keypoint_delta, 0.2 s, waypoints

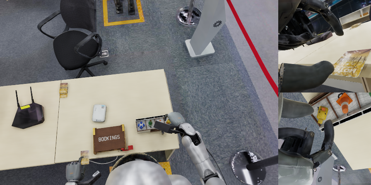R 146 1147 387, -30 94 -16, -48 0 88, 21, tips -44 150 33, -12 171 84, -19 120 31, -40 123 35, -59 115 34. L -358 1265 177, -6 86 51, 10 51 -85, 49, tips 44 -116 95, 41 -169 121, 16 -111 61, -1 -116 67, -23 -112 66. Camera 1305, -1 89 46, 100 2 0

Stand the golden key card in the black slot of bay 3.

R500500500502500496498500504t500500500i500499500 L501502499500502496499497505t500500500i500501500m500500500
